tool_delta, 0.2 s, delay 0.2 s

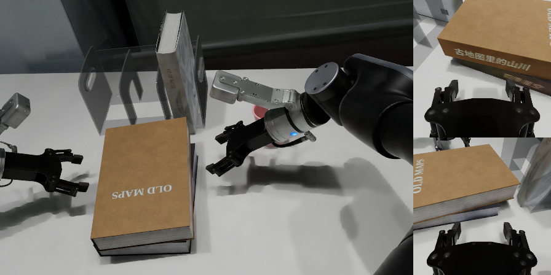R -71 617 554, -78 60 19, 24 0 97, 66. L -337 617 539, 75 60 27, 33 0 -94, 67. Camera 675, -11 71 69, 99 15 0

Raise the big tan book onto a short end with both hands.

R517491521500500500501 L518510521500500501500
